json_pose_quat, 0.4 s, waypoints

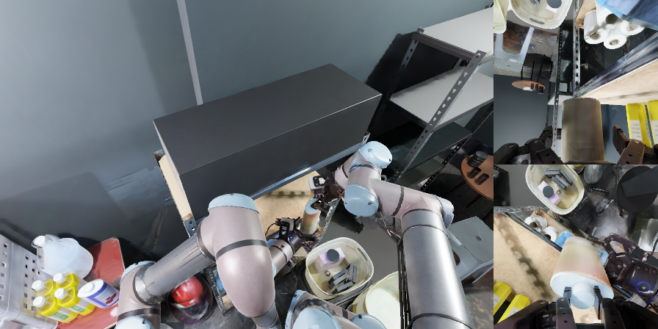R 403 -241 236, 15 31 -94, -90 43 0, 31. L 397 -237 83, 69 -65 -31, 69 73 0, 79. Camera -80 -4 989, 66 1 -75, -1 -100 -2
{"right": {"position": [0.403, -0.241, 0.236], "rotation": [0.147, -0.526, 0.832, 0.094], "gripper": 0.031}, "left": {"position": [0.397, -0.237, 0.083], "rotation": [0.547, 0.297, 0.751, -0.218], "gripper": 0.079}}

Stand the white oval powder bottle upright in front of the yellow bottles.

{"right": {"gripper": 0.000}, "left": {"position": [0.399, -0.237, 0.082], "rotation": [0.546, 0.299, 0.752, -0.217], "gripper": 0.026}}
